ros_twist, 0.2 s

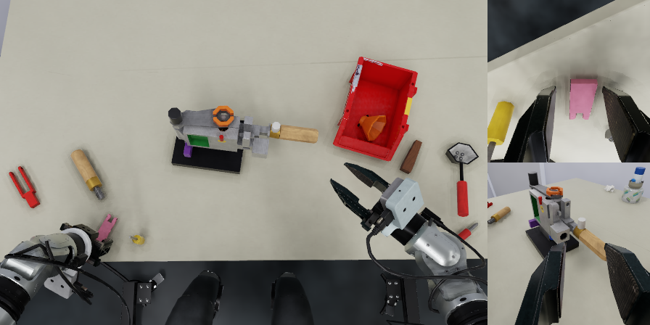R 298 -146 185, 61 78 -12, 79 -62 0, 31. L 186 266 12, 24 -10 -96, 38 93 0, 37. Camera 137 -6 823, 26 2 -97, 8 -100 0

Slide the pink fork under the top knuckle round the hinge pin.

right_twist: {linear: {x: 0.000, y: 0.000, z: 0.000}, angular: {x: 0.00, y: 0.00, z: 0.00}}
right_gripper: {position: 0.031}
left_twist: {linear: {x: -0.003, y: -0.001, z: -0.001}, angular: {x: 0.00, y: 0.00, z: 0.00}}
left_gripper: {position: 0.037}
